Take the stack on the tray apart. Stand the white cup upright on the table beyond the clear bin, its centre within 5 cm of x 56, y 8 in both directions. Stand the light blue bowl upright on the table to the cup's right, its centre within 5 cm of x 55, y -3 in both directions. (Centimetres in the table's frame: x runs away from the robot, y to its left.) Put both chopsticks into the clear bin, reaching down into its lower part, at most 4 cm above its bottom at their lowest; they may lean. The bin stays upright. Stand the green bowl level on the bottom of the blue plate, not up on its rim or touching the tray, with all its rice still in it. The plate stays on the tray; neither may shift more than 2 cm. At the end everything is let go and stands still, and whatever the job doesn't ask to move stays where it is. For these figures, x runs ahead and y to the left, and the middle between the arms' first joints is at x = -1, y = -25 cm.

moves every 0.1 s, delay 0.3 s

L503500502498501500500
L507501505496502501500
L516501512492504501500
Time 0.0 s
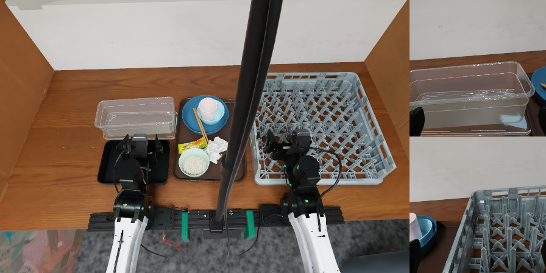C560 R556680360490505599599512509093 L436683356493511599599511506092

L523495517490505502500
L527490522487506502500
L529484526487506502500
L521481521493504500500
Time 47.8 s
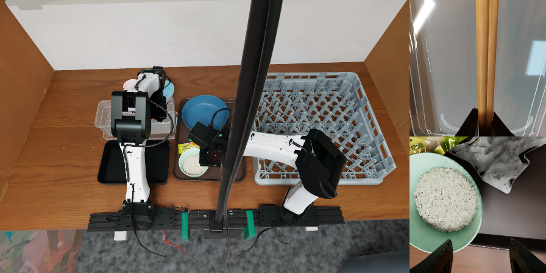C560 R495708342485597520599516497043 L441722397494600497493503600006

R500503502 L500500500500500500520
R499507504 L500500500500500500520
R499517507 L500500500500500500514
R501526510
R501530510 L500494503
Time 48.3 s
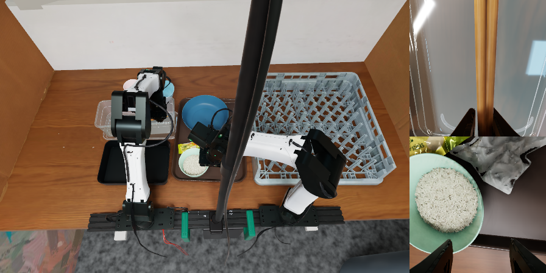C560 R494708343485597520599516497043 L441722397494600497493503600018

R500531508 L500488506501500500500
R499524504 L501473508
R500519501 L501458509
R499512501 L501456510504500500500
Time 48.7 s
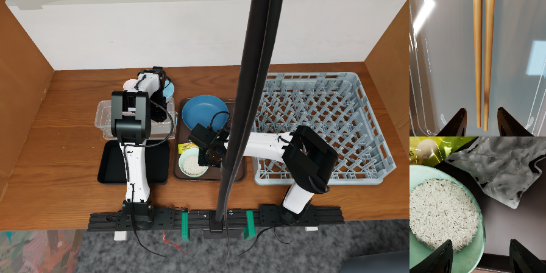C560 R493716346484597521598517496043 L441722397494600496493503600025

R499508501 L501452509505500500500
R500505501 L501448506505500500500
R500504500 L501442506505500500500
R500503500 L501450507506500500500
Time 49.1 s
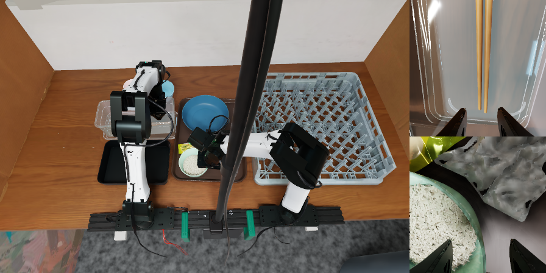C560 R492722347485597520599516496043 L441714397494600494493506600025

R501503500500499499495 L501456497507500500500
R501502500500499499495 L500460482505500500500
R501502500500499499490 L500454471504500500500
R501502500500499500490 L500459477505501500500
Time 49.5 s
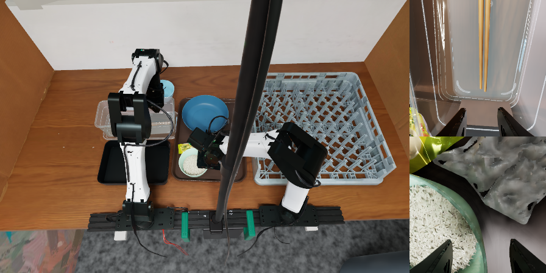C560 R492723347485597520599516496043 L441703398494600493493506600025

R500502500500499500490 L501470472505501500500
R501501500500499499490 L501482463
R500500501500499499490 L502483456
R500500501500499500490 L502481468504501500500
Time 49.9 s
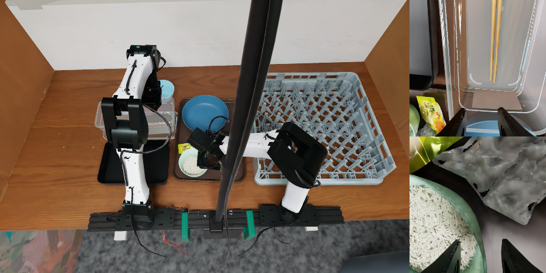C560 R492724347485597520599517496029 L441693391494600495492504600025

R500499501500500500491 L502481468504501500500
R499499501500500500492 L502485464504501500500
R499499501500500500494 L503486458503501500500
R499499501500500500495 L504485468504501500500
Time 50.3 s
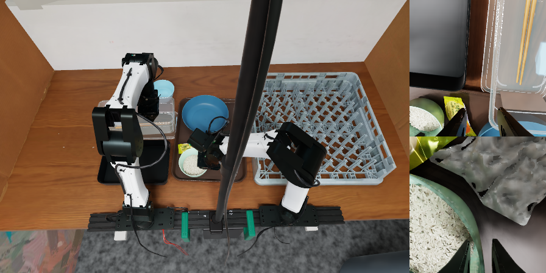C560 R493724347485597520599516497014 L440691378494600494492506599025

R499499501501500500495 L504485468504501500500
L504488463503501500500
L504488463503502500500
R499499501500500500505 L503488471504502500540
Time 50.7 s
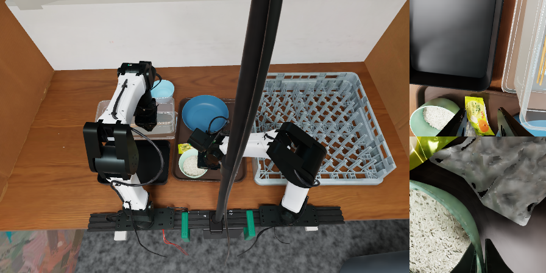C560 R493724347485597520599516497005 L440688366494600494491505599025

L503490476503502500540
L503493483501501500540
L503494489501501500528
R497495503501500501500 L503495493501501500516
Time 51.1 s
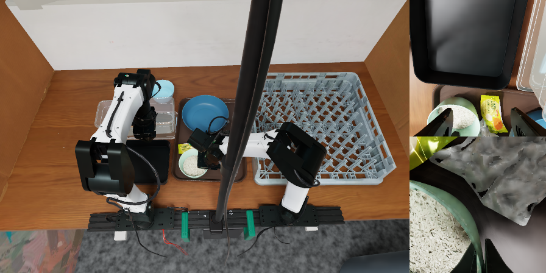C560 R493724347485597520599516497005 L441686357494600497491503600055

R495492504 L503495494
R494480506 L503494494
R492471507502500502500 L503494494
R490470509503500504500 L502495495
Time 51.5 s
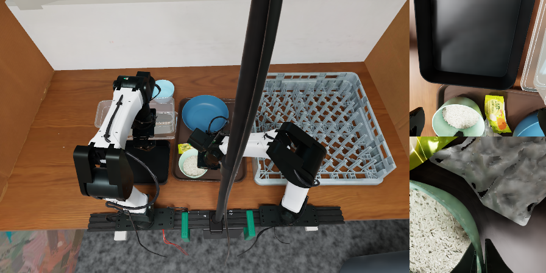C560 R493724347486597520599515497005 L441686355494600497490503600091

R490469508504500505500 L501497497
R493468506504501505500
R494467506504501505500
R492467507504501506500
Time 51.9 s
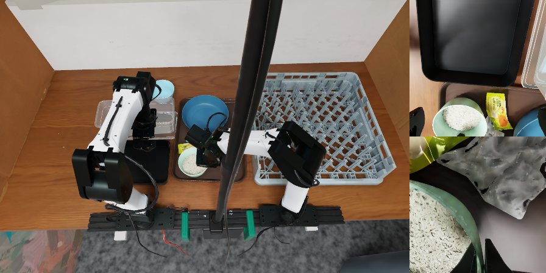C560 R492720347489598518599512497005 L441685354494600498492501600091

R492469507504501506500
R493472506504501506500
R494473506504501506500
R494472506504501506500
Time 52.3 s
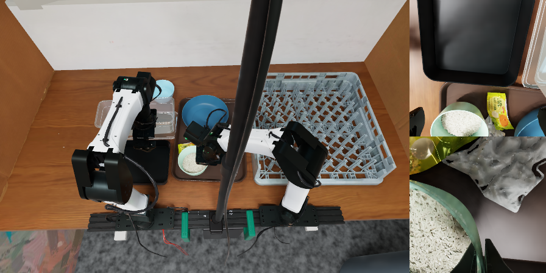C560 R492716347490598517599511497005 L442685353494600498492502600091

R494472506504501506500
R493474506504501506500
R493478505504501506500
R494480505504501506500
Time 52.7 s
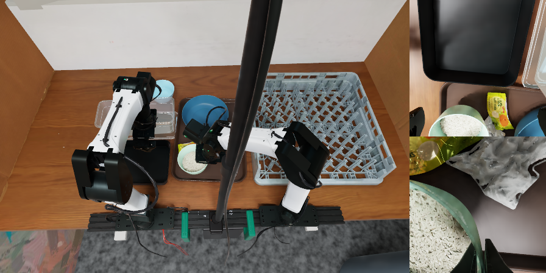C560 R493713347490598516599510497005 L442685353494600498492502600091

R495481505504501506500
R494481505504501506500
R495481504504501506500
R495484504504501505500
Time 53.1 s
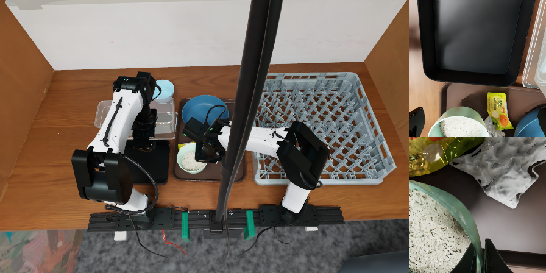C560 R492712347490598517599511497005 L442685353494600498492502600091

R496490503502501503500
R498497502
hold
hold
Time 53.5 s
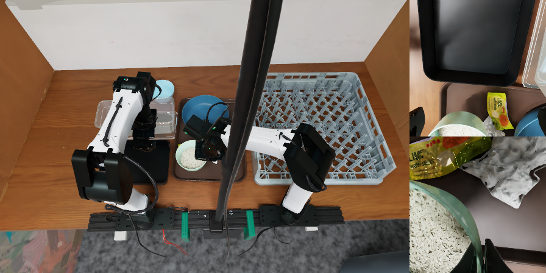C560 R491708348486597519599515497005 L442685353494600498492502600091

hold
R502500505
R503499510
R505496523
R507495532
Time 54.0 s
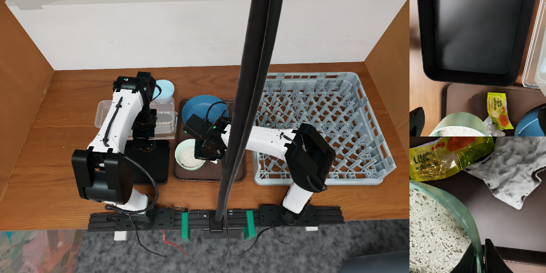C560 R491707348485597520599516497005 L442685353494600498492502600091

R506500525499496499500
R506505525497495498500
R506507527496494497500
R504506529497494498500
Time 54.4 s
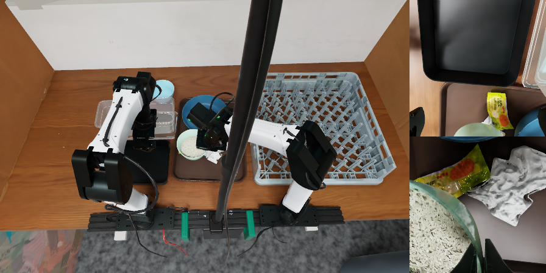C560 R493703358484596523598519492005 L442685353494600498492502600091

R506506532497495498500
R507507533496494498500
R506508532496494499500
R506510532497494499500
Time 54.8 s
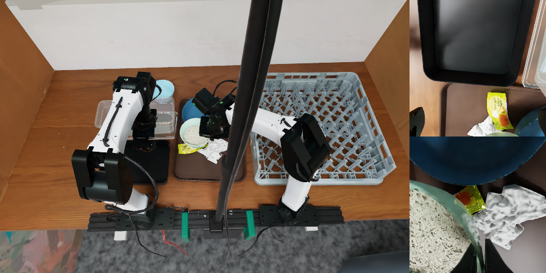C560 R495701369484596524598518492005 L442685353494600498492502600091

R505512532496494499500
R504513530496494499500
R505516531496494499500
R505517532496494499500
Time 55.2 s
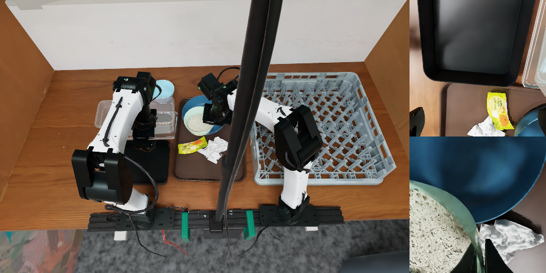C560 R498700382485596524598517492005 L442685353494600498492502600091

R504518531496495500500
R503529524496495500500
R501537515496495500500
R498541510496495500500
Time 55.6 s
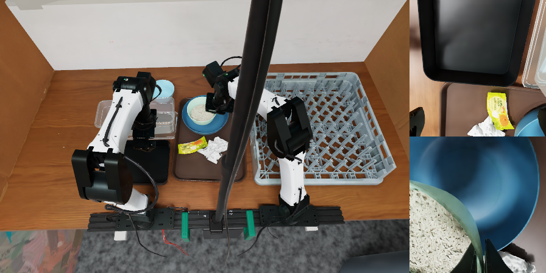C560 R501701395486596524598517493005 L442685353494600498492502600091

R497537506495495500500
R498535500495496500500
R497532497496496500500
R497531494496496500500
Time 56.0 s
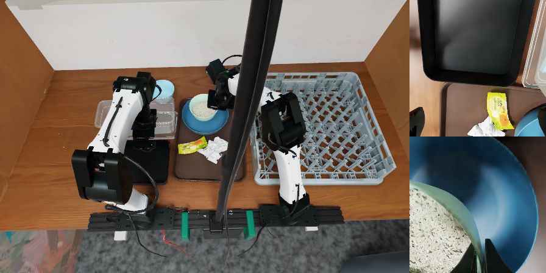C560 R502708402485596524598516494005 L442685353494600498492502600091

R500534489493496499500
R501535487492497498500
R500535488493497499500
R501535488493497499500
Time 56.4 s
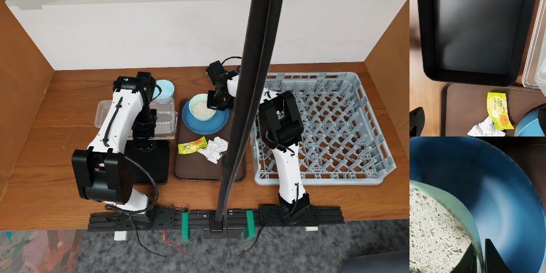C560 R501711405484595526598518495005 L442685353494600498492502600091

R501535487493497498500
R501533487493497498500
R501530487493497498500
R501527488493497499500
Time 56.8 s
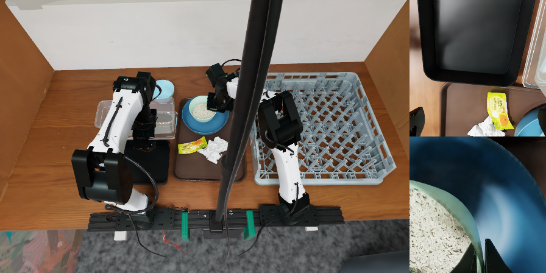C560 R501714405484595526598518495005 L442685353494600498492502600091

R501526488493497499500
R501525488493497499500
R501526488493497499500
R501522489494497499500
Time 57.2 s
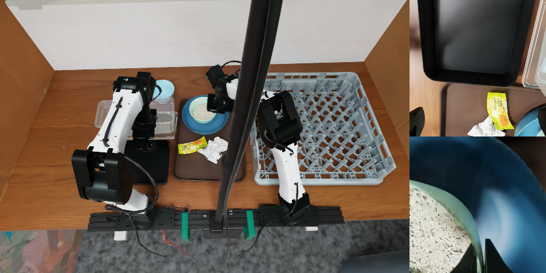C560 R501716405484595526598518495005 L442685353494600498492502600091

R500513493496498499500
R499503498
R499498500
R499498501
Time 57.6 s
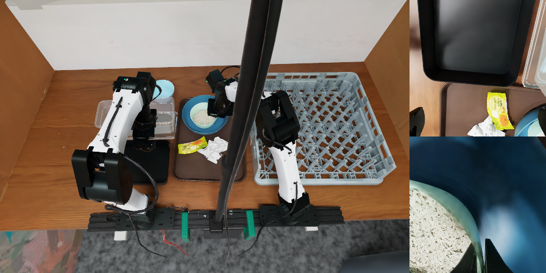C560 R502722402485597520599516496005 L442685353494600498492502600091

R499498501
R499498501
R499498501
R499498501
R499498501
R499498501
R499498502
R499498502
R499499502501500500490
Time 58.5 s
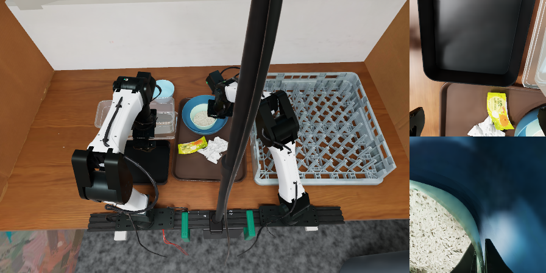C560 R502723401485597519599516497005 L442685353494600498492502600091

R500501502
R500501502501500500530
R500501501501500500530
R500496503501500501519
R500491505502500501500
R501475502
R505462498
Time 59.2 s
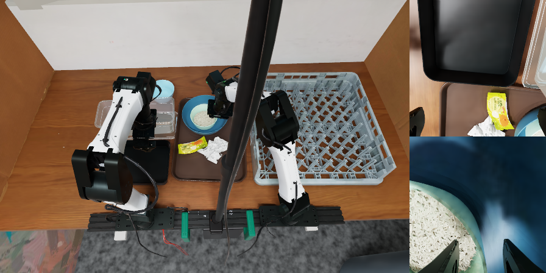C560 R502722402485597519599516497034 L442685353494600498492502600091

R511446492
R514430489504500501500
R520426480505500502500
R523431473506500503500
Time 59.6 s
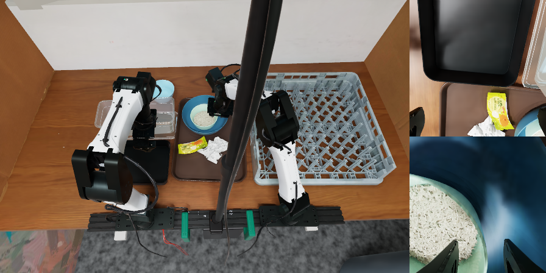C560 R503718400487598516599514496034 L442685353494600498492502600091

R526447467505500502500
R528464460
R523482467499499499540
R517490475498499499540
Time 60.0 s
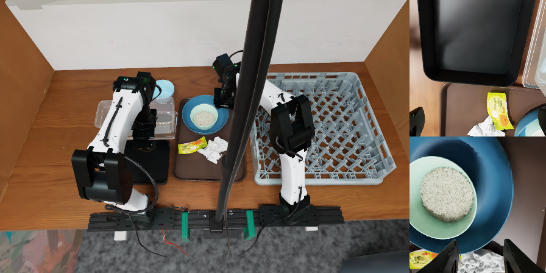C560 R509696395485597520599516496034 L442685353494600498492502600091

R511498484498499499538
R508501487498499499520
R506502489499499499509
R506501490
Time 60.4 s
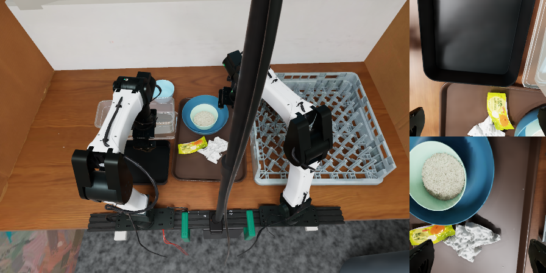C560 R514687387484596521598517496079 L442685353494600498492502600091

R506501491
R506500491
R505499494
R503500497
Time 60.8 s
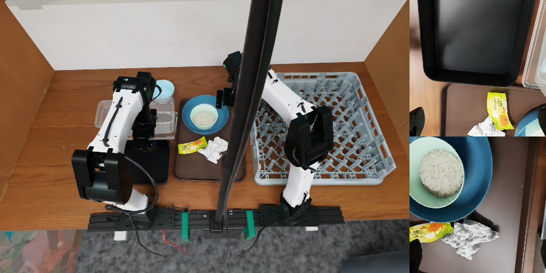C560 R515688386484597520599517496092 L442685353494600498492502600091

R502501499
hold
hold
hold
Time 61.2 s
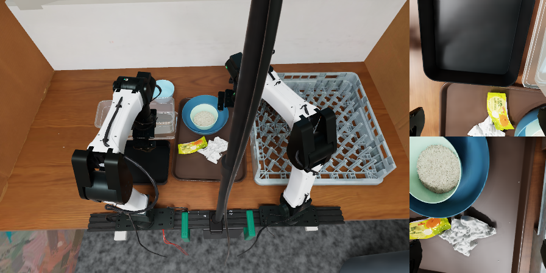C560 R516687384484597520599516497092 L442685353494600498492502600091

hold
hold
hold
hold
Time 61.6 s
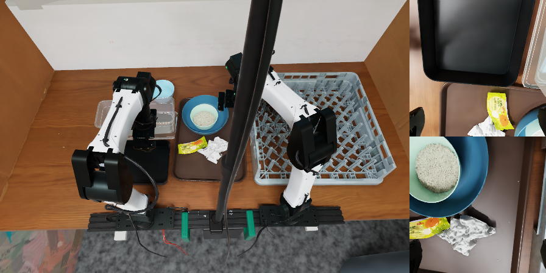C560 R516688384485597520599516497092 L442685353494600498492502600091

hold
hold
hold
hold
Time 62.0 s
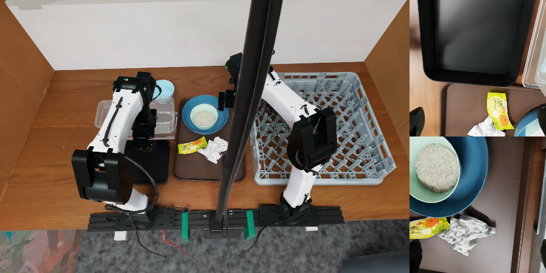C560 R516688384485597520599516497092 L442685353494600498492502600091

hold
hold
hold
hold
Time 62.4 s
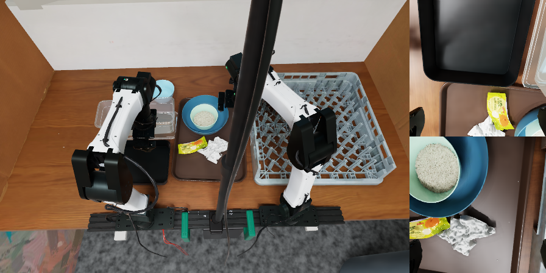C560 R516688384485597520599516497092 L442685353494600498492502600091

done
